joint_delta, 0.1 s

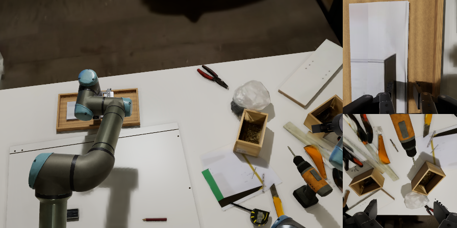R joints 44 -126 110 -96 -70 -41, 376 -470 417, 49 -2 -87, 2 100 -1, 88. L joints 76 -39 60 -118 -89 -99, 834 339 36, 12 -1 -99, -99 7 -12, 35. Camera -317 191 1654, 56 -9 -82, -17 -99 0

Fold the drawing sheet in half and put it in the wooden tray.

L499473497529500499501
